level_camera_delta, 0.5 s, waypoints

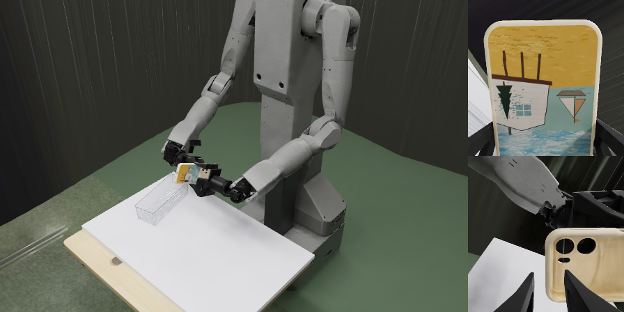R -119 1089 1486, 70 -9 -71, -66 -44 -60, 26. L -150 1053 1417, -83 -1 56, 26 -89 38, 81. Base. Camera 1305, 0 56 83, 100 0 0

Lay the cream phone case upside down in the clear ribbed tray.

R507495489499500500501 L500500500500500500490 B500500500
